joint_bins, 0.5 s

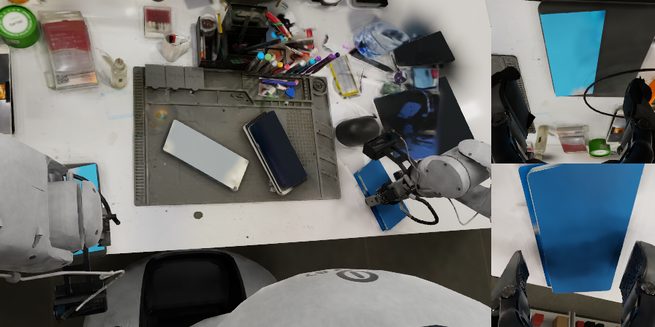R joints -10 -15 -25 -103 -12 11 51, 278 -382 18, -1 0 -100, 42 -91 0, 92. L joints -44 -59 85 -135 106 -22 -7, 210 272 124, 0 0 -100, -9 100 0, 89. Camera 154 199 856, 22 -28 -93, -6 -96 28

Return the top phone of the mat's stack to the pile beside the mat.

118 129 140 128 125 128 131 196 128 128 128 128 128 128 128 190
